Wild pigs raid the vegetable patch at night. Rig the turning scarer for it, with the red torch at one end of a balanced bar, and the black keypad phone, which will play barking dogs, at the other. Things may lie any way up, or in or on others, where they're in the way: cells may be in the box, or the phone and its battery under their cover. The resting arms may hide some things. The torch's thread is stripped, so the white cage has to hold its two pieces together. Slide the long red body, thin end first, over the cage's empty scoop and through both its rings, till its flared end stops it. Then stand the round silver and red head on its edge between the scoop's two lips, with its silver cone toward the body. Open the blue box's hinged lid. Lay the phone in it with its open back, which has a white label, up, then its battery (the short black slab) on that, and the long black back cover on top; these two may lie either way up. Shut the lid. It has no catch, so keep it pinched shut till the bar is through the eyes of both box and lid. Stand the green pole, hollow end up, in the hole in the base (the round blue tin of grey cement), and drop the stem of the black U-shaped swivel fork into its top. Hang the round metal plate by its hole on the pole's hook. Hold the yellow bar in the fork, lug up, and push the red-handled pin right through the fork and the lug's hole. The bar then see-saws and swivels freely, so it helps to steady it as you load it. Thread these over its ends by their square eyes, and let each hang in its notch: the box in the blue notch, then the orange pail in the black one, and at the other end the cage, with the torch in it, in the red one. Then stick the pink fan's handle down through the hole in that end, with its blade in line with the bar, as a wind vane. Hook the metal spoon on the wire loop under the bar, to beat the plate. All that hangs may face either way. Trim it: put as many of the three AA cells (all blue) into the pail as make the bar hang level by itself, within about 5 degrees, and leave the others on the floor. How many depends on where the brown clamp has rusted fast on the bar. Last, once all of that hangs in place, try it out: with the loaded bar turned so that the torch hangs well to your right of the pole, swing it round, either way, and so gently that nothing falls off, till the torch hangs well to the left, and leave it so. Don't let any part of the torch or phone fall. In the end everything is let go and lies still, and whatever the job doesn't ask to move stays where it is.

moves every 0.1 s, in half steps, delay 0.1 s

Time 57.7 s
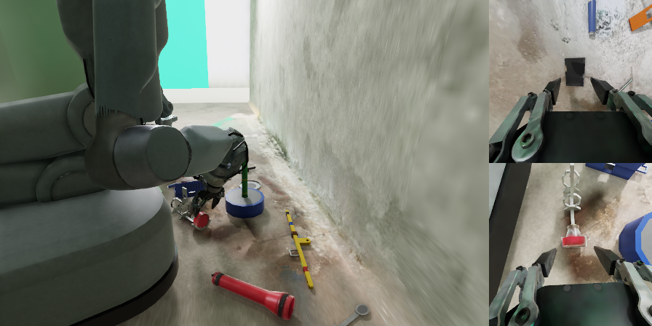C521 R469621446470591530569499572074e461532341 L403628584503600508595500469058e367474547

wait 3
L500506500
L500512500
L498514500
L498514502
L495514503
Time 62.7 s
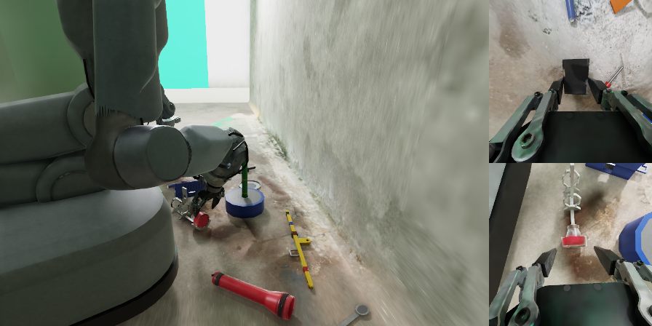C521 R469621446470591530569499572074e461532341 L408628575503600508591500459046e367473548

L541494433498524498490
L537494430498522500490
L538494434500524500490
L541494433498524500490e497510495
L541494429498524500490e497514495
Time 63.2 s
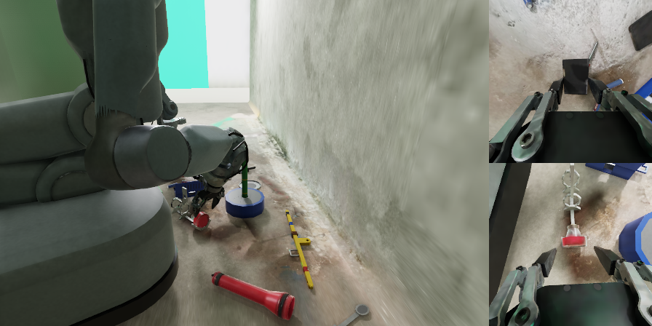C521 R469621446470591530569499572074e461532341 L417626560504600507581501441046e367473548

L541494429498522498490
L539496429498522500490
L539494431498524500490
L539494429498524500490
L539494432498524500490
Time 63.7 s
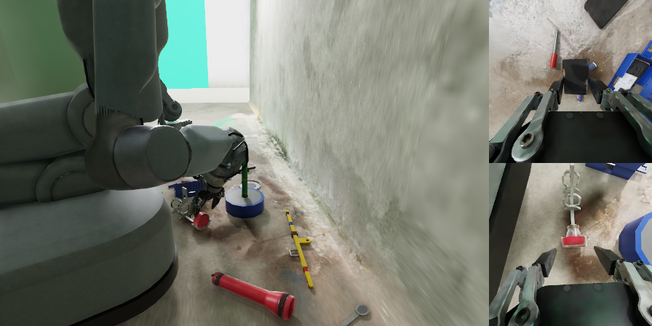C521 R469621446470591530569499572074e461532341 L426625544505600506567501426046e369476547

L541494431498524498490
L541494433500524498490
L537494430500524500490
L536494436498522500490e511528494
L531494447498518500490e508524493
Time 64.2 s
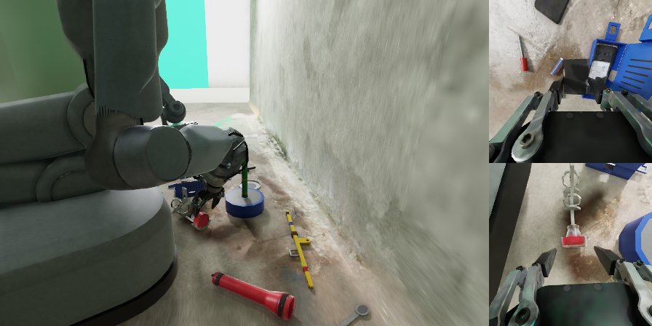C521 R469621446470591530569499572074e461532341 L435623528506600504550501413046e373481547

L525496458498514500490
L522496464498512498490
L518498473500510498490
L513498476500508500490
L507500485
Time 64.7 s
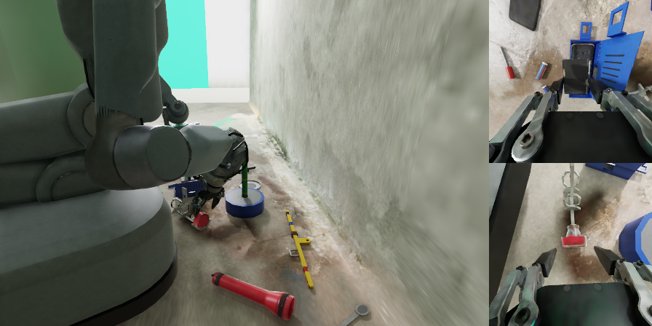C521 R469621446470591530569499572074e461532341 L440622519507600503540500408046e375485547

L506506493
L506510493
L506514493500504500490
L504516493
L502516492
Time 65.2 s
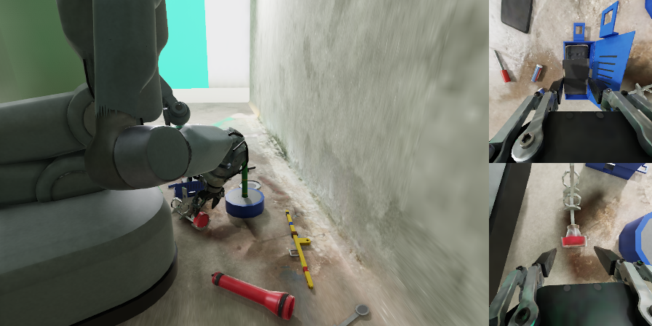C521 R469621446470591530569499572074e461532341 L442624517507600503538500407046e377487546

L499512494
L498506498
L498504498e509496504
L498504498e509496504
hold
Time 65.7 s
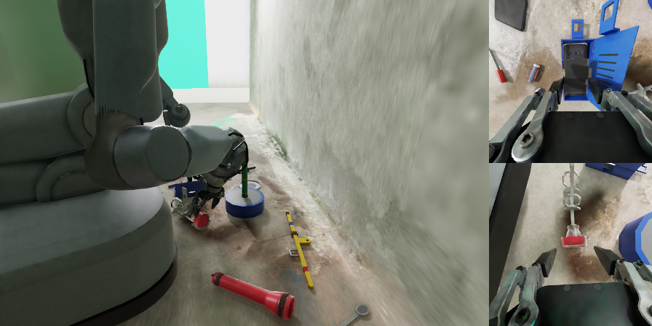C521 R469621446470591530569499572074e461532341 L441625516507600503537500407046e378488546

hold
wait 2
L504514499
L505524497
L500524498
L494522499
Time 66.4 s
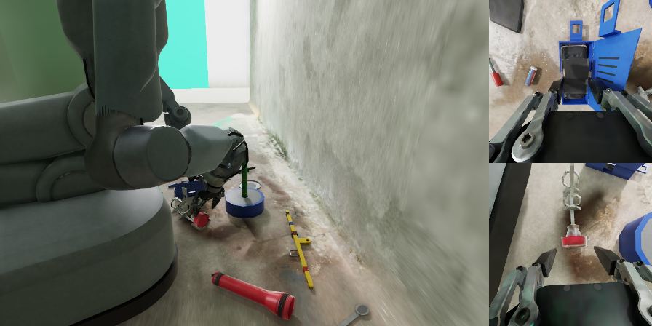C521 R469621446470591530569499572074e461532341 L443628515507600503537500407046e380490546

L494518501
L496516499
L496516499
L496518497
L494518499
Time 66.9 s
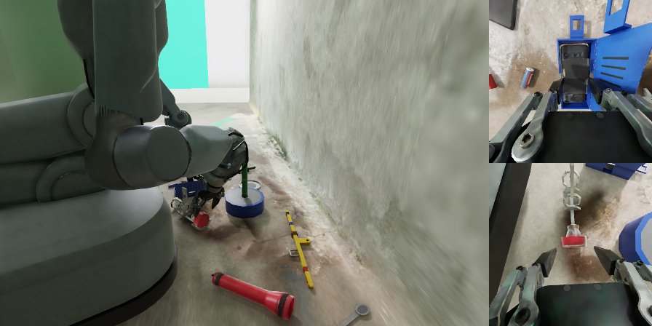C521 R469621446470591530569499572074e461532341 L443632515507600503537500407046e382492545

L494514499
L496506499
L496502499
L496502499
L496502497
L496502499
L496502499
L496502499
L496502499
L496502499
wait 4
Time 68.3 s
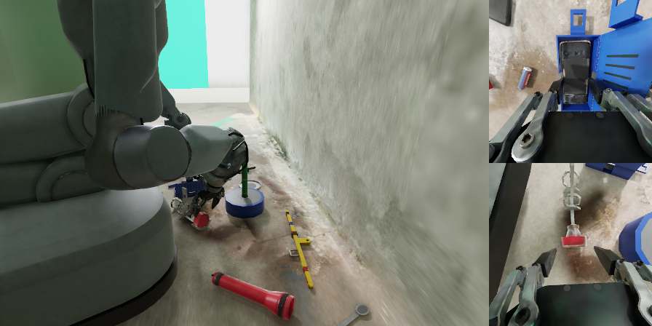C521 R469621446470591530569499572074e461532341 L442634515507600503537500407046e382493545

L500500500500502498514
L500500500500502498506
hold
hold
hold
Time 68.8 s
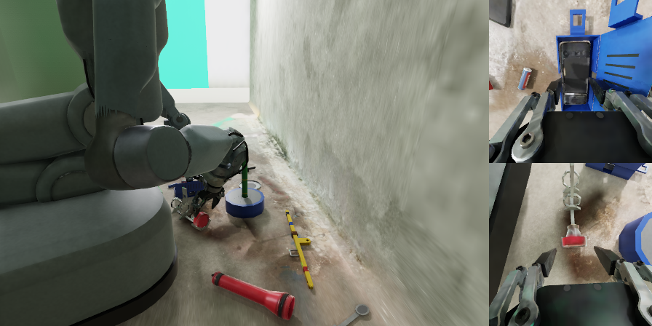C521 R469621446470591530569499572074e461532341 L442634516508600503536500407052e382492545

hold
L503472505500502500522
L503444513500502498522
L527456538502508492515
L544484554502514488500
L544496571502516488500
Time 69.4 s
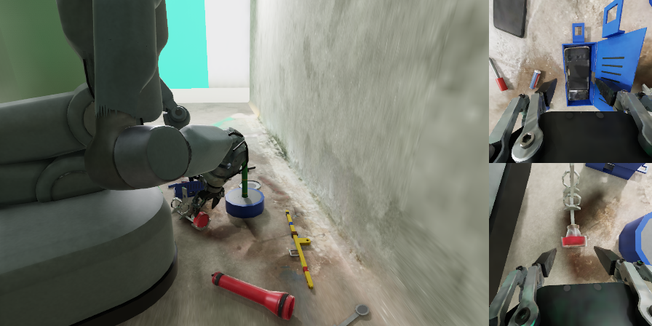C521 R469621446470591530569499572074e461532341 L444627519511599502531499405072e379488547

L523500554503508495500
L523502556505508495500
L533502556502514490500
L540502574504516489500
L523502554504510493500
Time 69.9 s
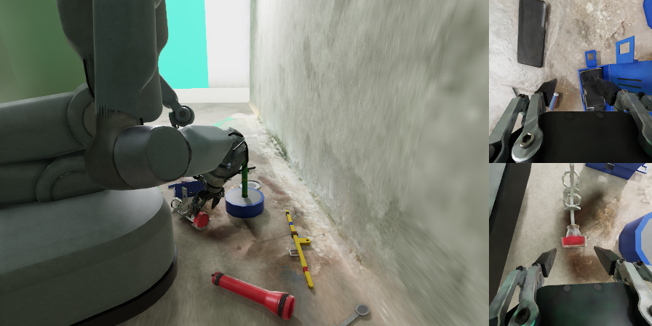C521 R469621446470591530569499572074e461532341 L453628532520598501519497402072e380485548

L524502552504508493500
L532502560502514490500
L538502573504514491500
L527500555504508493500
L524502542503506495500
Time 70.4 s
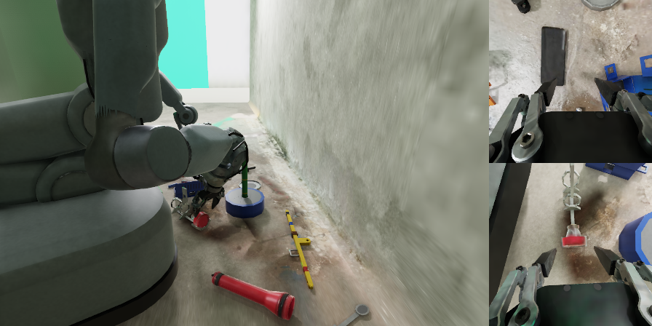C521 R469621446470591530569499572074e461532341 L460628545527596500507498400072e382484549

L521502537503508495500
L522500539503508495500
L517500534501506494500
L517500526501504496500
L512500523502504498500
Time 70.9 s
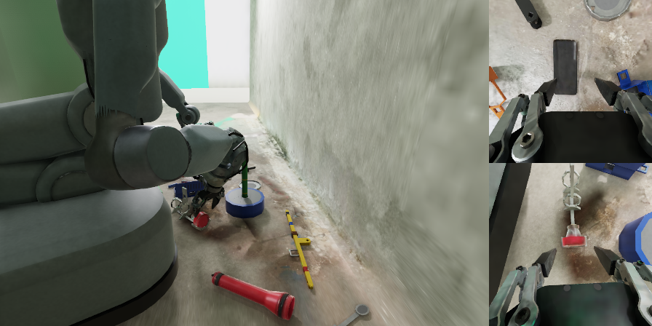C521 R469621446470591530569499572074e461532341 L464629553532595499500499400072e385485549

L514498519
L513500517501502496500
L513500517
L508500518502504498500
L510498512
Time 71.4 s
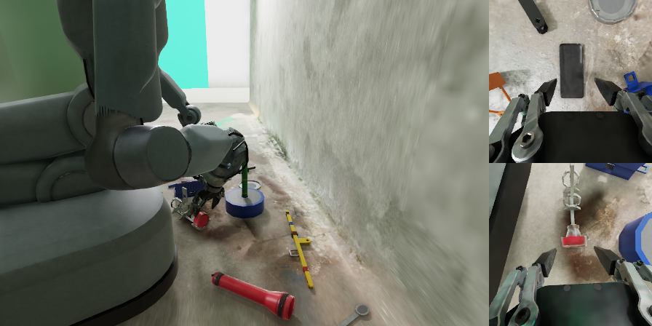C521 R469621446470591530569499572074e461532341 L466629556534594499498499400072e386485549

L509498508
L505498503
L505498503
L505498503
L505498503
L505498503
L505498503
L504498503
hold
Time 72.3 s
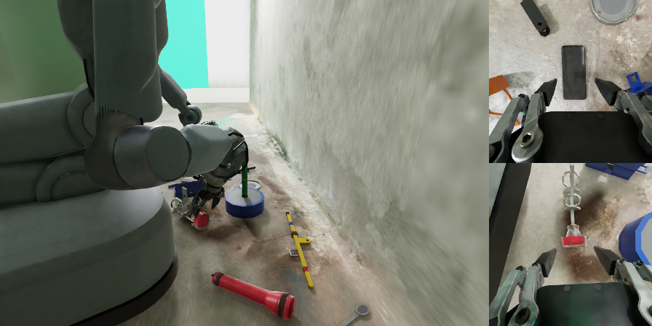C521 R469621446470591530569499572074e461532341 L467629558534594499497500400072e387485549

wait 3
L502506500
L504512501
L504516499
L500518498
L498518498
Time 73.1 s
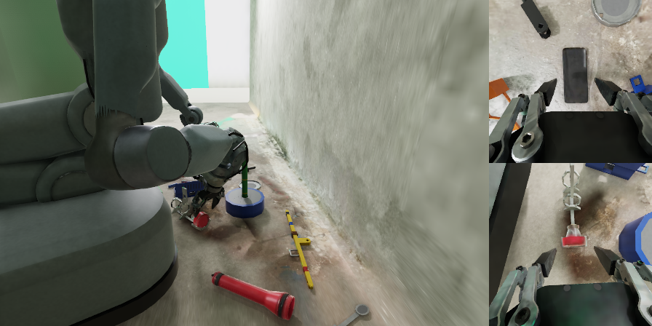C521 R469621446470591530569499572074e461532341 L469630558534594499496501400072e388487549

L498518498498498500500
L498518498
L498518500
L502516498500498502500
L502516498
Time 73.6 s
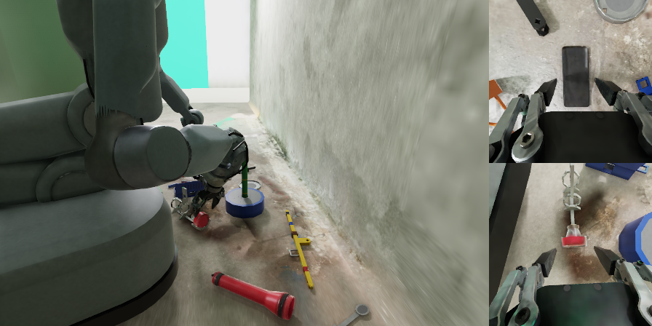C521 R469621446470591530569499572074e461532341 L469634558535594499497500400072e391489548

L502516498
L500516500
L498512498
L496508497
L496508497
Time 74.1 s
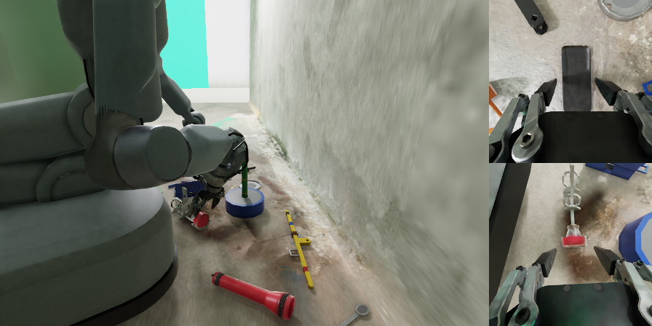C521 R469621446470591530569499572074e461532341 L470637558534594499497500400072e393492547

L496508497
L497508495
L496506497
L497506495
L497508495
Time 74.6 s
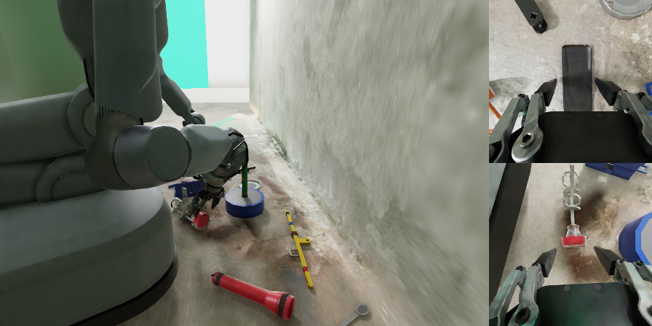C521 R469621446470591530569499572074e461532341 L471638559534594499497500400072e394492547

L497508495
L495508497
L495508497
L495506495
L497504495
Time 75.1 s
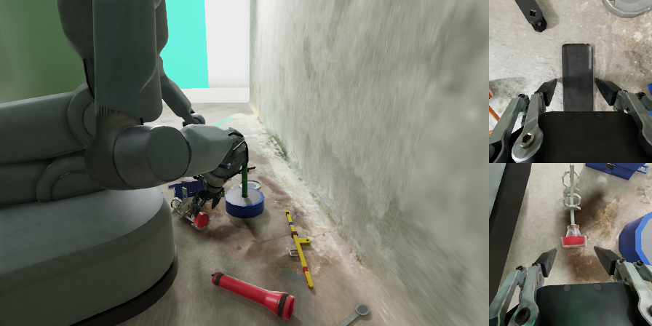C521 R469621446470591530569499572074e461532341 L470639559534594499497500400072e394493547

L497504495
L497504495
L497502495
L497502495
L500500500
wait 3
L500498500500500500460
L500496500500500500460
L499498496500500500460
L497500495500500500460
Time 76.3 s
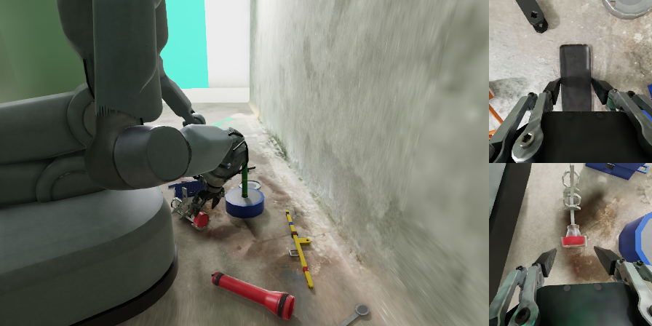C521 R469621446470591530569499572074e461532341 L471639559534594499498500400057e394493547

L496500497500500500460
L496500501500500500460
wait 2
L495472495
L491442492500498500490
L488446471500492498490
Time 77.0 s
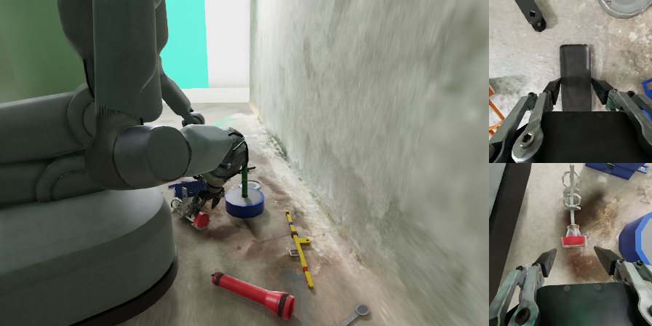C521 R469621446470591530569499572074e461532341 L469635558533594499498500400057e392491547

L483464443498488498490
L469478422498488500490
L478486448498492500490
L480488449498492500490
L472486447500488498490
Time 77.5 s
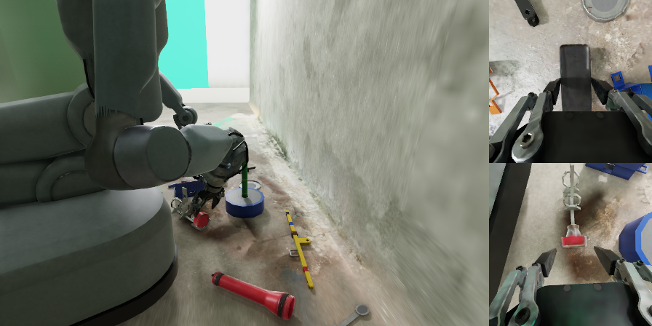C521 R469621446470591530569499572074e461532341 L463628548533594503508501400057e382485548

L462488429498486500490e457500489
L475492446498490500490e469504490
L480490449498490498490
L472488447500486498490
L461488431498486500490
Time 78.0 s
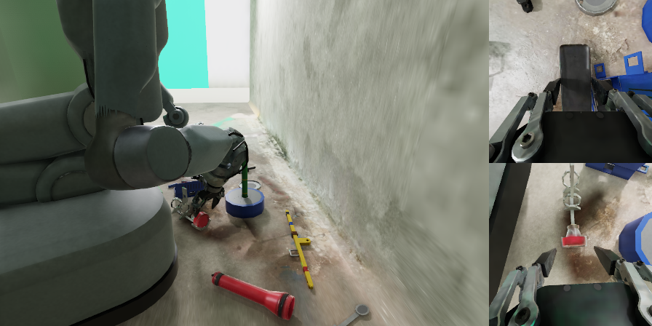C521 R469621446470591530569499572074e461532341 L455626536534594508520502402057e375484547

L474490448496492499490
L475492452498492500490
L472492457500488500490
L470492447498490502490
L476494460500494502490
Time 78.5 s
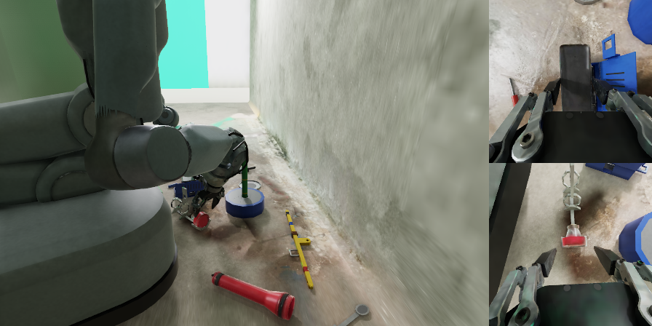C521 R469621446470591530569499572074e461532341 L449624525533594510529501404057e372484546

L482494468500494500490
L485496474e485506493
L488502479498496500490
L494506489
L498508491
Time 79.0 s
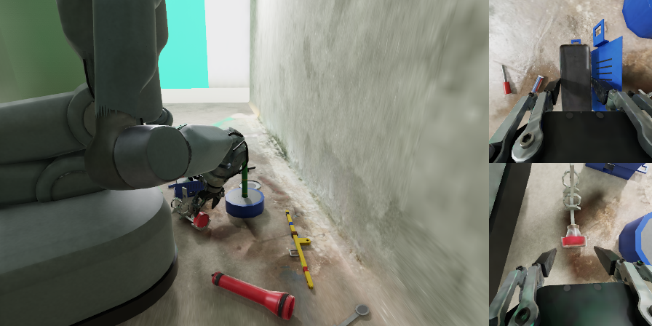C521 R469621446470591530569499572074e461532341 L444624517532594512534500406057e369486544

L497510493500498500490
L493510492
L493510492502498500490
L495506495
hold
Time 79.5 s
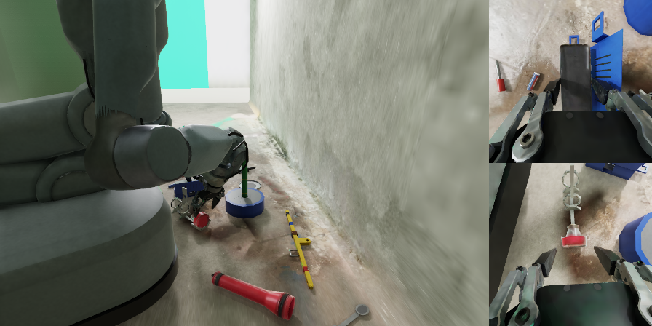C521 R469621446470591530569499572074e461532341 L443626515532594512535500406057e370488543

hold
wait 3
L496512499496500507490
L493522496493502513490
L504514501496500507490
L509512506
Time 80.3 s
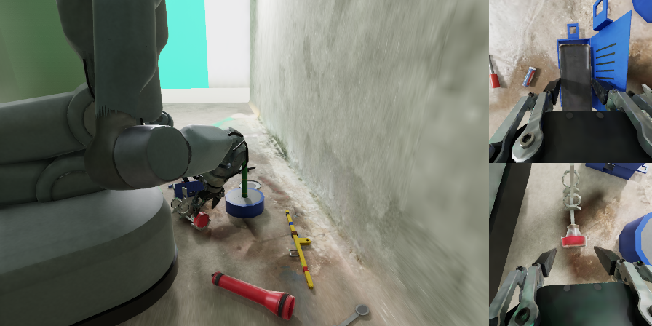C521 R469621446470591530569499572074e461532341 L441628514527596510534500406057e371489543

L505514503
L504516503
L502510500
L504504501
L506500501
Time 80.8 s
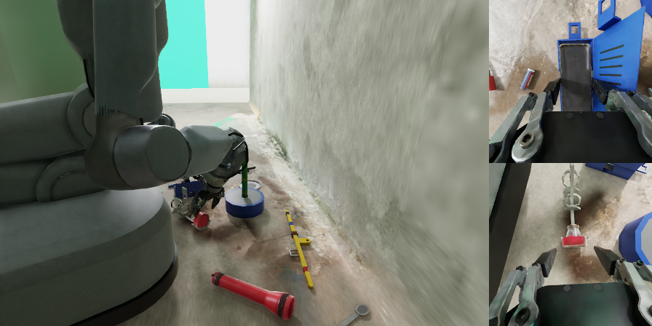C521 R469621446470591530569499572074e461532341 L442631515526596510535501406057e373491543

L508500502
L510500502
L510500502501500496490
L508502502502500492490
L502506498502500490490
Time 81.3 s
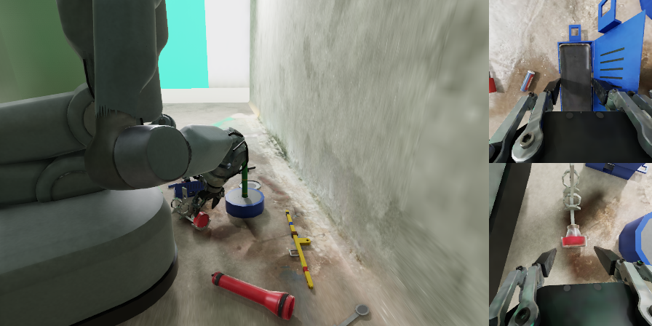C521 R469621446470591530569499572074e461532341 L443632516528595511535501406057e373492543

L496508497504500493490
L496506497
L498502498
hold
hold
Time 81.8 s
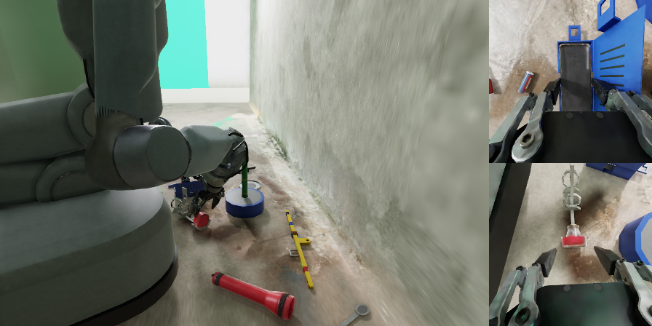C521 R469621446470591530569499572074e461532341 L443633515532594513535501406057e372493542

L500500500500500500514
L500500500500500500506
hold
hold
hold
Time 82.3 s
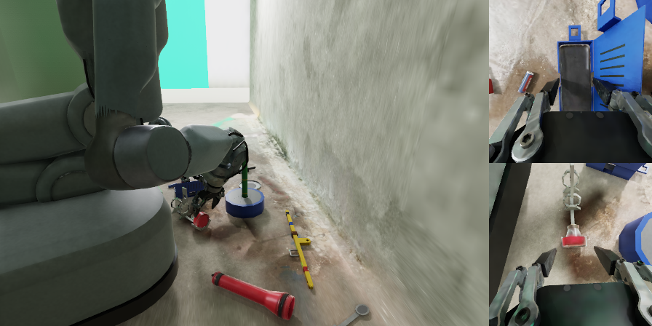C521 R469621446470591530569499572074e461532341 L443633515532594513535501406063e372493542

hold
L500468500500500500461
L500436500500500502461
L512408480495500505472
L527394459492500509490
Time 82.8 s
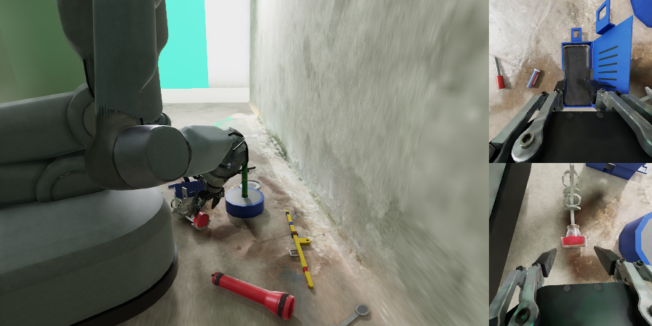C521 R469621446470591530569499572074e461532341 L441625515529595513535502406030e370489543

L537428438491500512500
L539468429491500514500
L535488430491498514500e533554487
L526504465494498507500e517540487
L513522488
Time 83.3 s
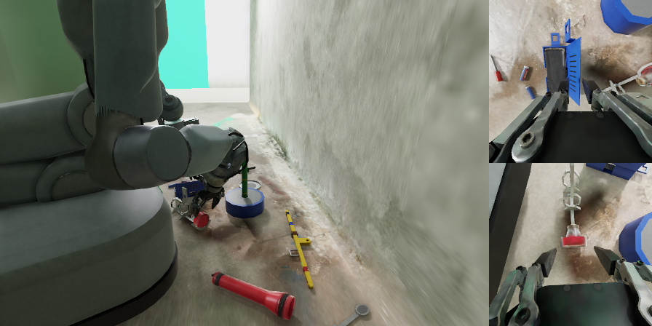C521 R469621446470591530569499572074e461532341 L447614501517598506536500407024e374491544

L494528511
L492522519
L485510534
L480500547
L481504553
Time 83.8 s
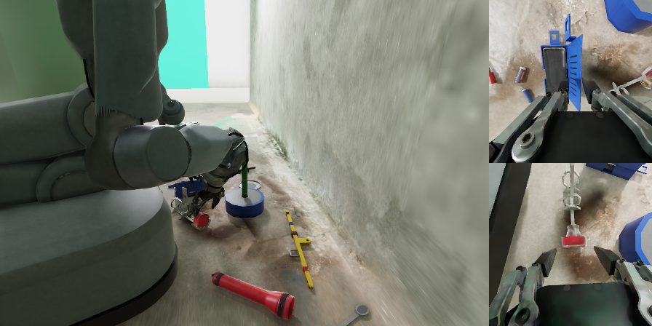C521 R469621446470591530569499572074e461532341 L446619505516599505536499407024e374492543

L487512550
L486522548
L484528548
L485532542
L486534538
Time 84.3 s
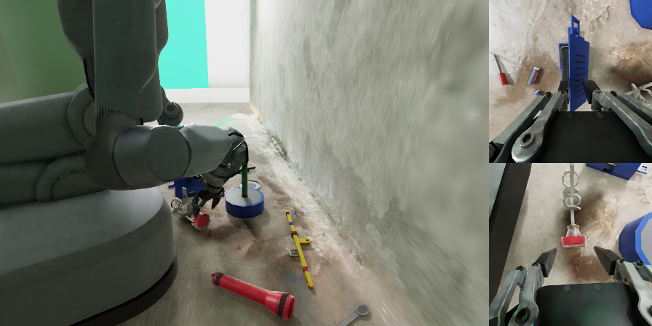C521 R469621446470591530569499572074e461532341 L442623516516599505536499407024e371487544

L488514530502500500535
L487492524500500500535
L490460520500500500525
L496438520500500500508
L509454508
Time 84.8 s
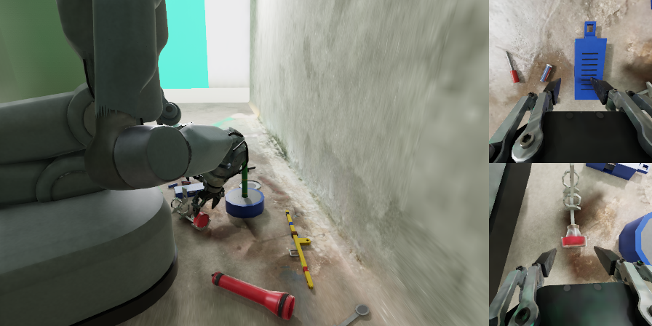C521 R469621446470591530569499572074e461532341 L438622523515599506536500407058e369484545

L510482500
L505496497
L504498499
L504498499
L504498499
L504498499
L504498499
L504498501
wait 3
L498490481498514491500
L496484462496528481500
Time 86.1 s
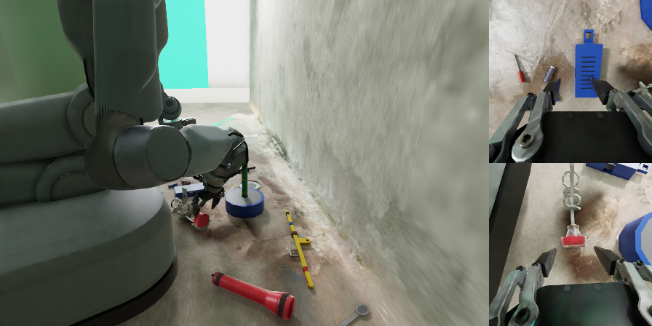C521 R469621446470591530569499572074e461532341 L439618523516599506536500407058e367480545

L480486449496532481500
L477486446493532482500
L481484445494532480500
L479486453496532481500
L477486446493532482500
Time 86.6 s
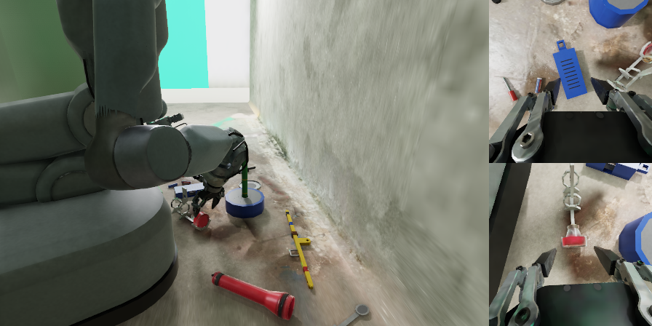C521 R469621446470591530569499572074e461532341 L439612512537593494504492400058e361472545

L480486451495532483500
L480486451496532481500
L479486453494530480500
L474490456495530483500
L476488456495532483500
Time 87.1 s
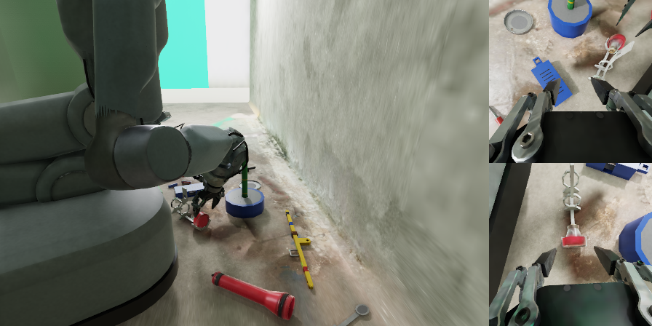C521 R469621446470591530569499572074e461532341 L438607499551583477473490404058e359468545

L478488457495532483500
L478488459498532481500
L483496476498518489500
L482498478497516493500
L488492471496520489500
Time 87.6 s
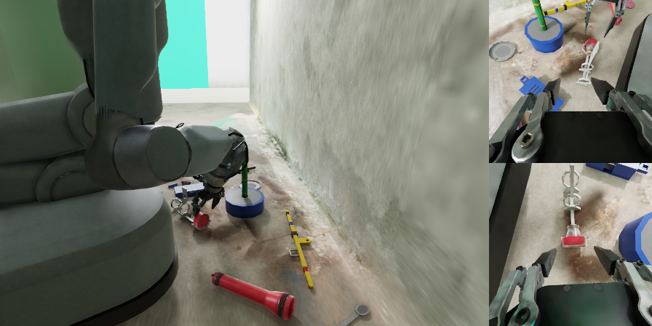C521 R469621446470591530569499572074e461532341 L435603489556574462449494414058e358468544

L486494470496520489500
L487500485499510494500
L488500487499508496500
L490498481499512496500
L489498483499512496500
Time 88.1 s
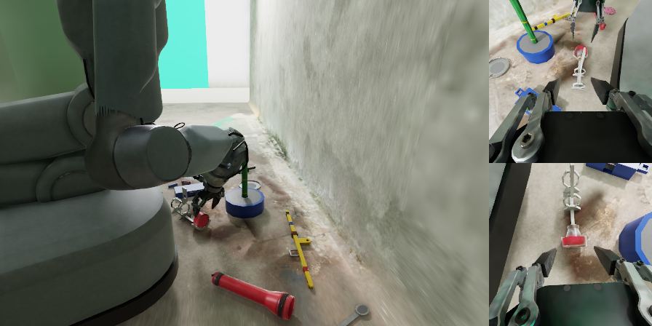C521 R469621446470591530569499572074e461532341 L434601484556568454439497421058e358469544

L491498486497510493500
L491498486499510494500
L489500485499510496500
L491498486498508498500
L491502494
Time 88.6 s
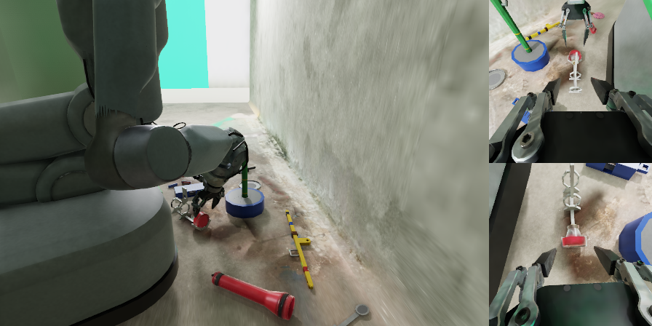C521 R469621446470591530569499572074e461532341 L434600481556565448432500426058e359469544

L493502496
L494502499
L494502499
L494502499
L494502499
L494502499
L496502499
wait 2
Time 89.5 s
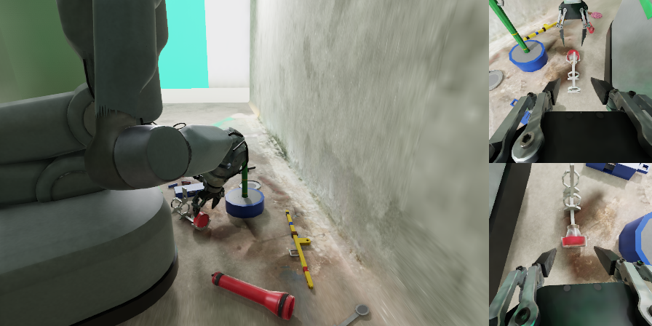C521 R469621446470591530569499572074e461532341 L433600480555565447431500428058e359470544

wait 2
L500508498
L503514496
L502518498
L500520500
L500522498
L500522498
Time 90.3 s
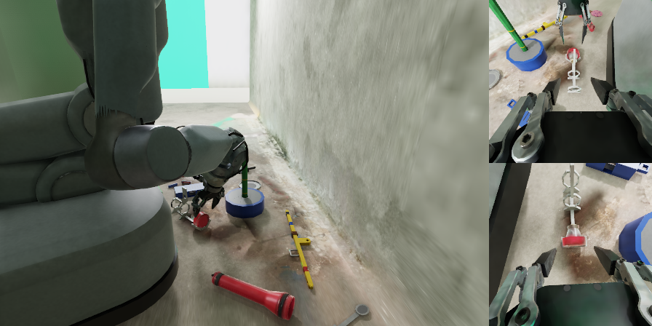C521 R469621446470591530569499572074e461532341 L433603480555564447431500428058e360473544

L500520498
L498520498
L498520498
L500520498
L500522498
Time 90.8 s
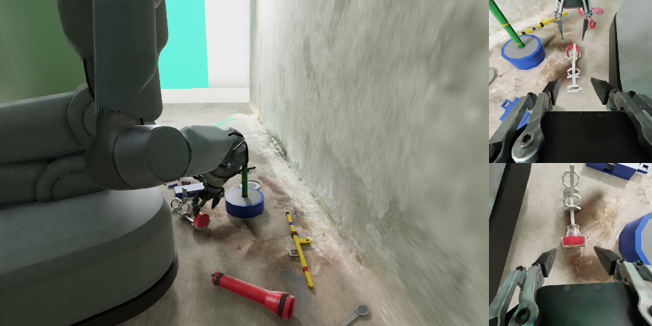C521 R469621446470591530569499572074e461532341 L434609479555564447431500428058e362478544

L500522498
L498522498
L500520500
L500520498500498500500
L500520498
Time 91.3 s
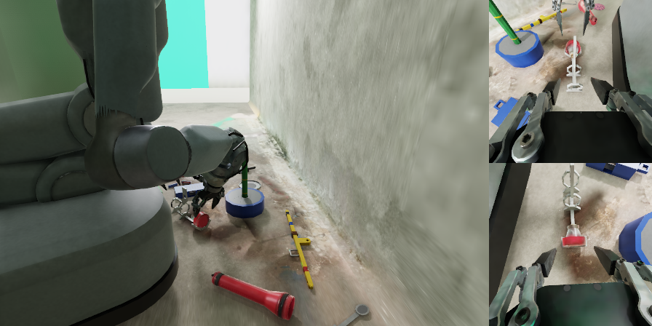C521 R469621446470591530569499572074e461532341 L435613478555564447431500428058e364482543

L498520498
L500520500
L500522500
L498516500
L498514500
